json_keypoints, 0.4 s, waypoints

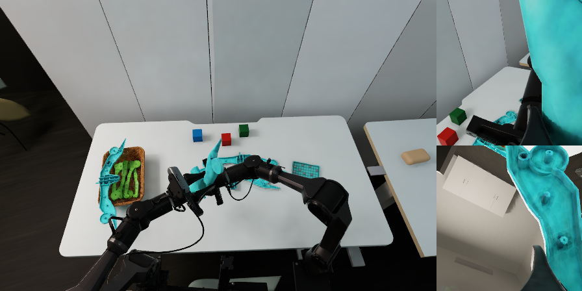R 222 125 287, -14 94 -30, -86 -27 -43, 37. L 194 76 392, 49 -86 -15, -87 -48 -8, 40. Camera -147 49 1095, 56 -2 -83, -6 -100 -2
{"right": {"points": [239.1, 11.7, 323.2, 246.6, 132.4, 298.9, 197.5, 117.0, 274.3]}, "left": {"points": [135.4, 179.7, 409.5, 167.9, 62.1, 389.3, 220.0, 90.8, 393.8]}}

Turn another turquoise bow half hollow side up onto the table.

{"right": {"points": [239.1, 10.8, 322.1, 229.8, 126.4, 289.9, 212.6, 120.9, 281.3]}, "left": {"points": [135.4, 179.8, 408.8, 157.9, 56.6, 388.1, 230.1, 96.5, 394.8]}}
